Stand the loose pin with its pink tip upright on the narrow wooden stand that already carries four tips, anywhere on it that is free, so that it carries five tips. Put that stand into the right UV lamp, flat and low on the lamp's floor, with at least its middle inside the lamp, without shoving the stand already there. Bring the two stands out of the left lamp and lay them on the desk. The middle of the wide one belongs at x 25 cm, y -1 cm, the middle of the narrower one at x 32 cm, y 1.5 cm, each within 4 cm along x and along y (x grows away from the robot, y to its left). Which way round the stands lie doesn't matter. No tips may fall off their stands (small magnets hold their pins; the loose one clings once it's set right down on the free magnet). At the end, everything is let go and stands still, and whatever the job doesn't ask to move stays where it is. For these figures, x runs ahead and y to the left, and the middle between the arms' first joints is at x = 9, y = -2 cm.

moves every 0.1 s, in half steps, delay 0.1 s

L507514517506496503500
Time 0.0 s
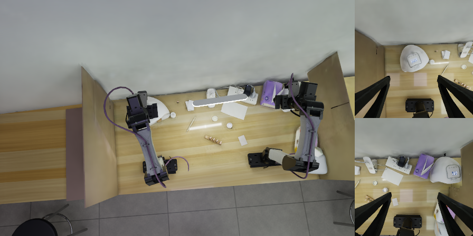C577 R637783341496590544600500508090 L460781328497588547600499509090

L513528533512492505500
L525548540514492503486
L530550545518490502485
L526540544520490502492
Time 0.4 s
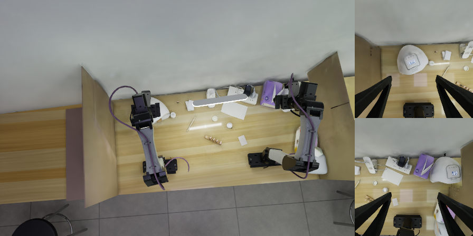C577 R637783341496590544600500508090 L464789331497588547600499508080

L530540545522490502488
L530542545520490502488
L535546541520492502494
L533546541518492500488
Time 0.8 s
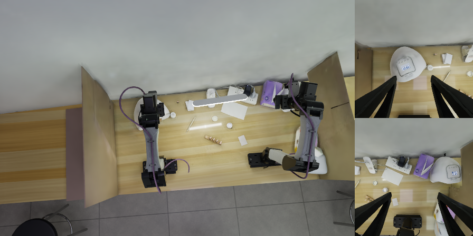C577 R637783341496590544600500508090 L471801336496586550600500509065

L532548543518492500488
L534548543518492500494
L523530536516492499500
L523534536514492499488
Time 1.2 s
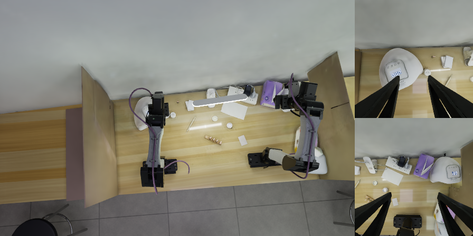C577 R637783341496590544600500508090 L477811339496584554600499509053

L527542538514492499488
L535558537512492501494
L541566536510494501491
L539560537512492499491
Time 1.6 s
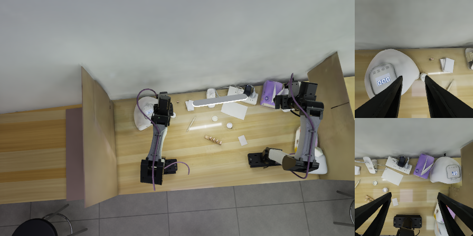C577 R637783341496590544600500508090 L483821343496583556600499509040

L537554539516490499495
L543554536516490499500
L547554532514490499500
L546548530512490499500
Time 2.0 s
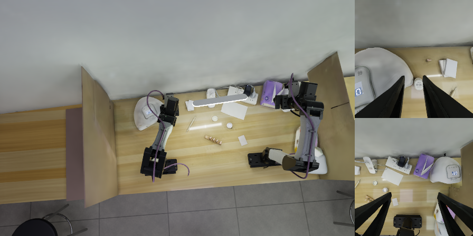C577 R637783341496590544600500508090 L491832346495582557600500509034

L538540525512490499500
L530530523510490499500
L525524516508490501500
L519520514506492501500
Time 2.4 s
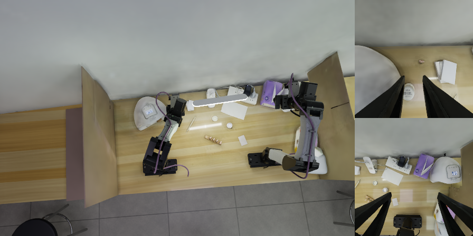C577 R637783341496590544600500508090 L499841349495581559599499510034

L513514511506492503500
L509510511504494502500
L507510509504496502500
L509510507
